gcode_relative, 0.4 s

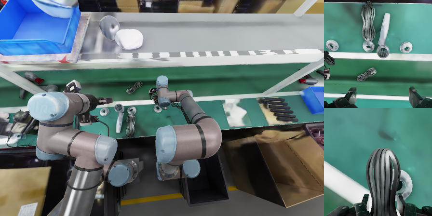R 519 -74 78, 0 0 -100, -55 83 0, 50. L 370 269 436, 50 -2 -87, -1 100 -3, 87. Camera 72 4 988, 39 -9 -92, -9 -99 6

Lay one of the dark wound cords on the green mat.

T1 G91 G1 X-77.0 Y8.0 Z-6.8 A-0.1 B0.0 C-16.0 S9.8
T2 G91 G1 X0.0 Y0.0 Z0.0 A0.0 B0.0 C0.0 S87.6
